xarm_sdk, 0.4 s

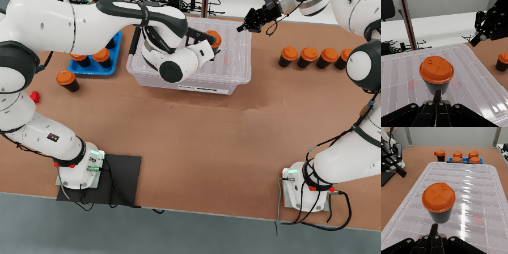R 579 -161 312, -17 79 -59, 98 20 -1, 0. L 446 -14 317, 78 -29 -56, -35 -94 1, 0. Camera -202 -2 1038, 37 2 -93, 9 -100 1
right.set_servo_cartesian([578.9, -161.0, 311.7, -178.6, -53.8, 100.3])
right.set_gripper_position(0)
left.set_servo_cartesian([446.4, -13.6, 317.4, 179.3, -56.3, -19.6])
left.set_gripper_position(0)

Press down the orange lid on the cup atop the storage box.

right.set_servo_cartesian([584.9, -157.4, 315.6, -179.8, -54.8, 100.9])
right.set_gripper_position(2)
left.set_servo_cartesian([440.0, 4.2, 316.3, 179.7, -55.1, -19.0])
left.set_gripper_position(2)
